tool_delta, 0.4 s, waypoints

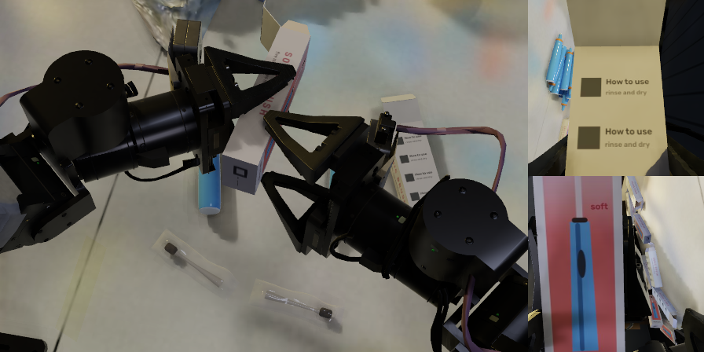R 44 494 206, -76 17 63, 4 97 -22, 88. L 46 488 266, 93 7 37, 0 -98 19, 49. Camera 724, 6 93 35, 100 -7 0

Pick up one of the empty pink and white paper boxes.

R497482511505499499501 L500500500500500500498
